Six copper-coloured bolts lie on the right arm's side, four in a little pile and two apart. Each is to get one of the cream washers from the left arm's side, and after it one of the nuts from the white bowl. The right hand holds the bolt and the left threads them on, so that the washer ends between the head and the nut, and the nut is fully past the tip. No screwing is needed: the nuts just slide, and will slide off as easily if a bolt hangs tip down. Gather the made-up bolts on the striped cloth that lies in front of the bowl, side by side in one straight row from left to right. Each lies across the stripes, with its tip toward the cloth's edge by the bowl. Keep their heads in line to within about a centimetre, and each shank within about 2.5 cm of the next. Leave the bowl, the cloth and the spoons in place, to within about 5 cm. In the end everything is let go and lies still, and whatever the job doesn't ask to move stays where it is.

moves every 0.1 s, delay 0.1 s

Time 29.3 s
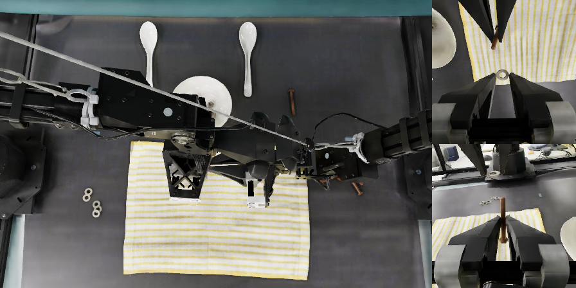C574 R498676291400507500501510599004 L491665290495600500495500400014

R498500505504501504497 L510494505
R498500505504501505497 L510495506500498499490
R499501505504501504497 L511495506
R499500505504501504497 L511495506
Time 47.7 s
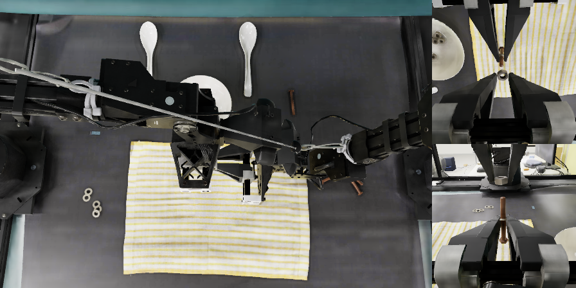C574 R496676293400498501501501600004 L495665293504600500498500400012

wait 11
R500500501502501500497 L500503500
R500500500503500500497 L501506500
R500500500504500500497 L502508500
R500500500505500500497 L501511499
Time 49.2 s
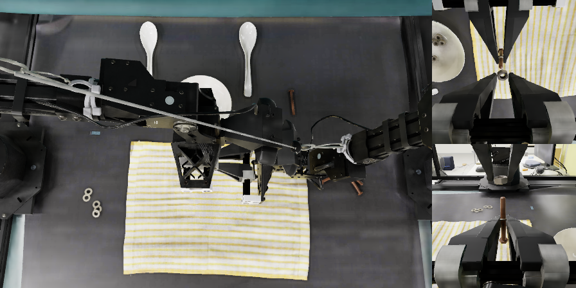C574 R496676294400498502502499600004 L496665293505600500498500400012

R500500499503500500497 L500512499500500503490
L498511500500499503490
L498511500500500503490
L498511500500500503490
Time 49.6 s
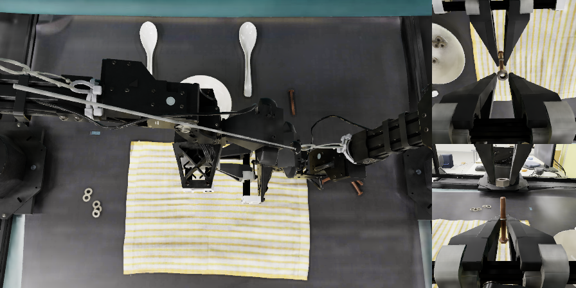C574 R496676294400498502502496600004 L497666293506600500498500400012

L498511500500499503490
L498511500500499503490
L498510500500500503490
L498508500
L498505500
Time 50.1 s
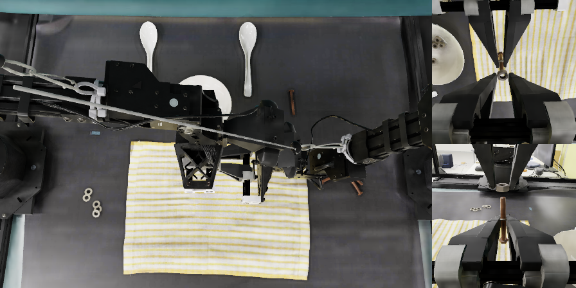C574 R496676294400498502502496600004 L497667293505600500498500400012

L499504500
L499502499
hold
hold
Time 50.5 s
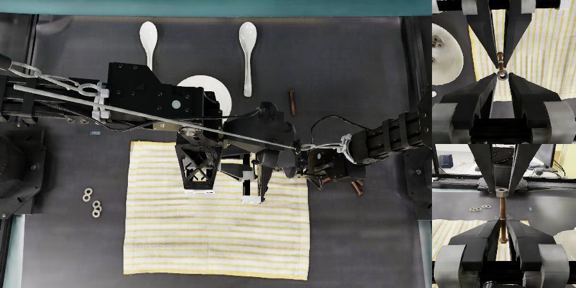C574 R496676293400498502502496600004 L497668293503600500498500400012

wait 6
L501501500
L501502500
L501505501500499501490
L501508500500500502490
L501507500
L501506500
L501506501500500501490
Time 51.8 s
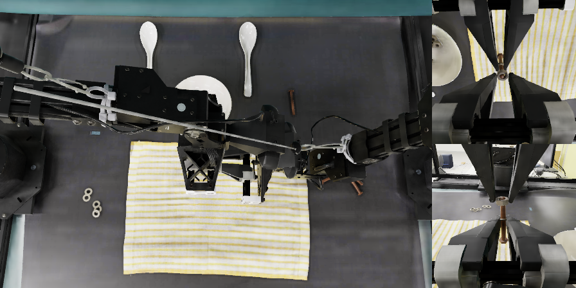C574 R496676293400498502502496600004 L497671293501600500498500400012

L500506501
L500503500
hold
hold
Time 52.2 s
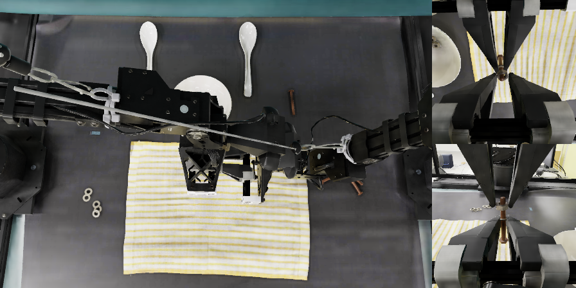C574 R496676293400498502502496600004 L497672293500600500498500400012

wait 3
L500500501500500500514
L500500501500500500513
L501500500500500500511
hold
hold
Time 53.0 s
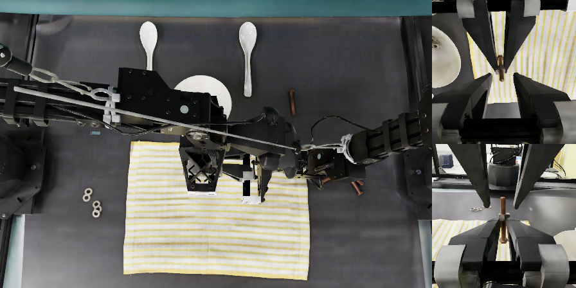C574 R496676293400498502502496600004 L497672293500600500498500400024

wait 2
L502484500500500498500
L504469499500500497500
L504470500500500497500
R503500498496500496497 L494477499500497497500
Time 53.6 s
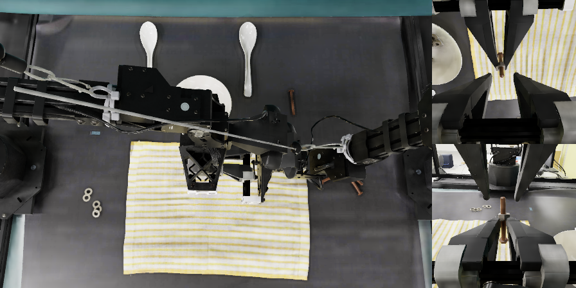C574 R496676293400498502502496600004 L497669293500600500498500400024

R506501497491499492497 L483485497500494498500
R507498495487499489497 L477491497500491499500
R507497494485500487497 L476496495500490499500
R506497493484501486497 L475499494500490500500
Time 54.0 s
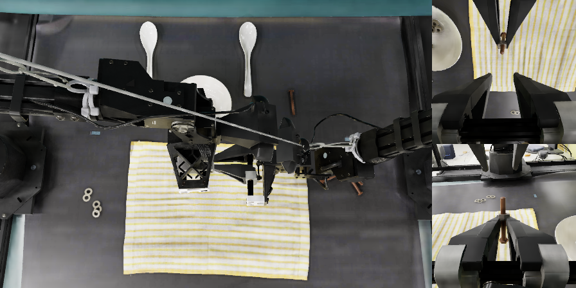C574 R498678292400509501502507600004 L492665292500600500506500400024

R506498491484501486497 L475501495500490499500
R505499492484501485497 L475502495500490499500
R505499492484502485497 L477502494500490499500
R504499491485503485497 L476503494500490499500
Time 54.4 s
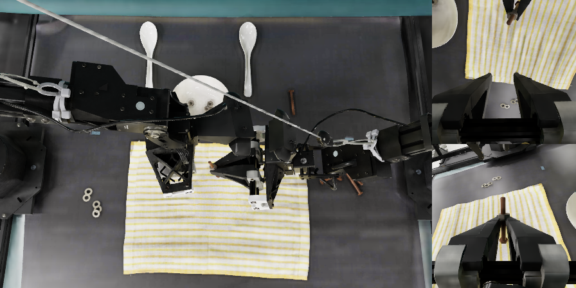C574 R501679290404528499507527596004 L484667291500600500519500402024

R501498490486503486497 L476503495500490499500
R499497491486504487497 L476504495500490499500
R497496491486505487497 L477505496500490500500
R496497491487506486497 L477506495500490500500
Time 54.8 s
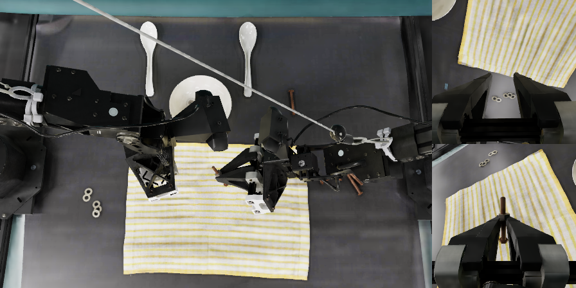C574 R504682287412547497519542589004 L476668290500600500532500405024

R496496491487506486497 L476507495500490500500
R495497491488507487497 L476507495500490499500
R495497492489508487497 L476507495501491499500
R494497492489508487497 L477509495501491500500
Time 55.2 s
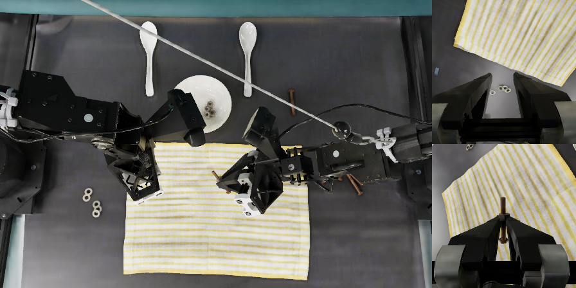C574 R504685284422562496536550579004 L468671288500600499544499410024

R494498493489509486497 L477509495500491500500
R494500494489510486497 L477510497500491500500
R494503494489511485497 L477511497500490500500
R495506495491511485497 L477512496501491501500
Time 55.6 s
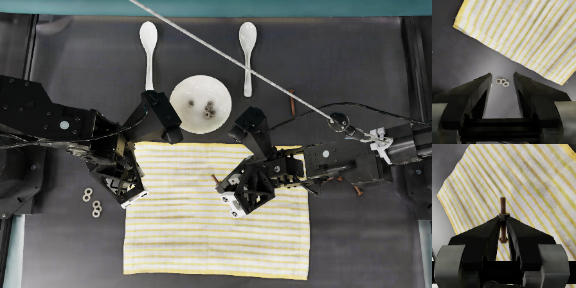C574 R504686281436576495557552563004 L460674287500600499556499417024

R496508496492511484497 L477512496501491501500
R495507496493512485497 L477513496501491501500
R495507497493512485497 L477514497500491500500
R495507497494513485497 L478515497500491500500
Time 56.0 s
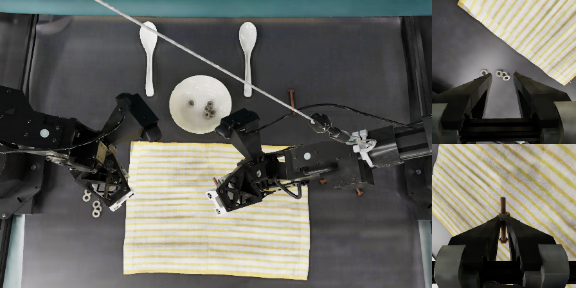C574 R505689280449586495573546550004 L453677285500600499565499424024

R495507497495513485497 L478516497501491501500
R496507497496514485497 L478516497501492501500
R496507498496514485497 L479517497501492501500
R496507499497514485497 L480518498501492501500
